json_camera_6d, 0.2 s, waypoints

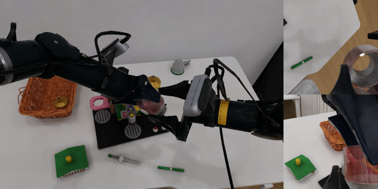R 41 23 476, -88 -11 46, 34 -82 46, 68. L 10 9 477, 75 34 56, 63 -14 -76, 56. Camera 695, 0 -60 -80
{"right": {"position": [0.041, 0.023, 0.476], "rotation": [-0.328, -0.567, -0.756, 0.343, -0.817, 0.464], "gripper": 0.068}, "left": {"position": [0.010, 0.009, 0.477], "rotation": [0.182, -0.928, 0.325, 0.635, -0.142, -0.760], "gripper": 0.056}}

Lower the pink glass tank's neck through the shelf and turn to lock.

{"right": {"position": [0.051, 0.025, 0.470], "rotation": [-0.329, -0.575, -0.749, 0.348, -0.811, 0.470], "gripper": 0.067}, "left": {"position": [0.010, 0.009, 0.477], "rotation": [0.182, -0.928, 0.325, 0.635, -0.142, -0.760], "gripper": 0.016}}
